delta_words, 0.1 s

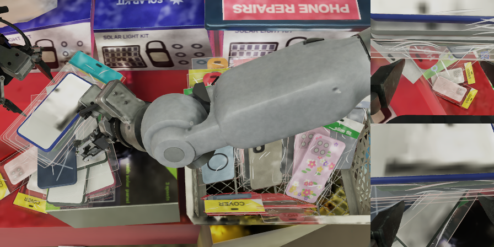R -193 692 303, -61 72 34, 48 0 88, 88. L -297 687 359, 32 93 -18, -48 0 -88, 88. Camera 1123, 0 92 40, 100 0 0

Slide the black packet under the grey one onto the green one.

R left 3 down 2 away 2 tipleft 1 L right 6 down 7 tipright 1
